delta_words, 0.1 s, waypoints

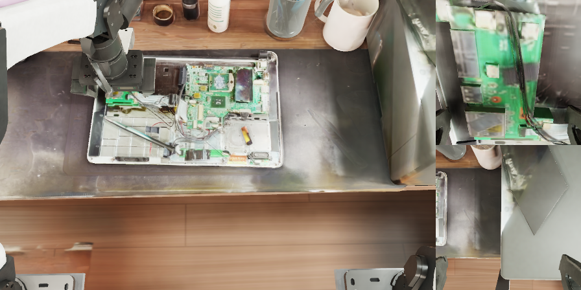R 344 423 301, -4 90 44, 100 3 3, 90. L -167 706 385, 0 100 0, 100 0 2, 90. Camera 731, 2 93 37, 100 -2 0

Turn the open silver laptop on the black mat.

L right 2 down 2
